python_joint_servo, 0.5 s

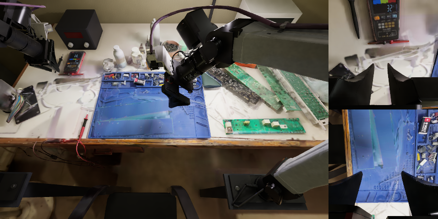R joints 37 98 76 -40 -32 -45, 273 -139 119, 0 66 -75, 100 -1 -1, 86. L joints -14 111 87 -41 -5 -10, 427 335 81, 44 -1 -90, -4 -100 0, 29. Camera -19 -122 524, 49 1 -87, 1 -100 0
right.servo_j([0.640, 1.715, 1.325, -0.700, -0.558, -0.777])
right.gripper.move(0.086)
left.servo_j([-0.236, 1.943, 1.525, -0.710, -0.088, -0.179])
left.gripper.move(0.029)

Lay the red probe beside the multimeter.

right.gripper.move(0.087)
left.servo_j([-0.402, 1.736, 1.303, -0.670, -0.180, -0.330])
left.gripper.move(0.032)
